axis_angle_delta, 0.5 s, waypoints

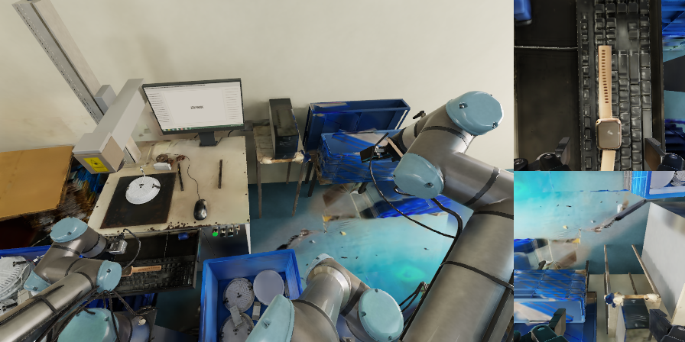R 370 -448 431, 48 0 -88, 1 100 0, 87. L 244 477 38, 0 0 -100, -100 0 0, 79. Camera -69 -67 928, 65 -2 -76, -5 -100 -2

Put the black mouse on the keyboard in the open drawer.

left position: 13.8 -10.2 3.8; rotation: 0.00 0.00 -1.00 36.0; gripper: 7.9
